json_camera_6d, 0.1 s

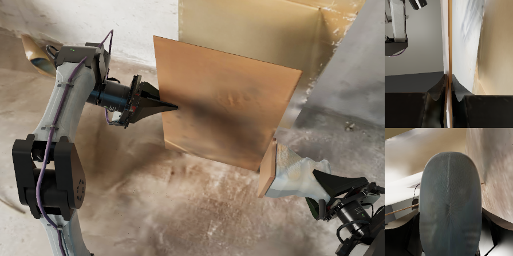R 282 126 989, -45 -73 51, -19 64 75, 62. L -44 -45 870, 93 28 23, 17 -91 38, 4. Camera 1029, 0 -42 -91
{"right": {"position": [0.282, 0.126, 0.989], "rotation": [0.874, -0.237, 0.425, -0.190, 0.639, 0.745], "gripper": 0.062}, "left": {"position": [-0.044, -0.045, 0.870], "rotation": [-0.319, 0.317, 0.893, 0.172, -0.907, 0.383], "gripper": 0.004}}

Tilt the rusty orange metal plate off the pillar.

{"right": {"position": [0.267, 0.118, 0.961], "rotation": [0.825, -0.364, 0.433, -0.155, 0.590, 0.792], "gripper": 0.022}, "left": {"position": [-0.049, -0.027, 0.893], "rotation": [-0.414, 0.313, 0.855, 0.211, -0.881, 0.424], "gripper": 0.000}}
